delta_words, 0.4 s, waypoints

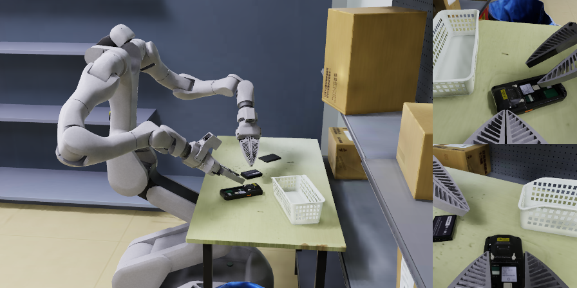R 81 741 1660, 77 57 29, 37 -1 -93, 41. L 137 725 1768, 5 68 -73, -100 0 -7, 0. Camera 813, 0 34 94, 100 0 0

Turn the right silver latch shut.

R left 4 down 3 away 2 tipleft 1 open 1 L up 2 tipaway 0
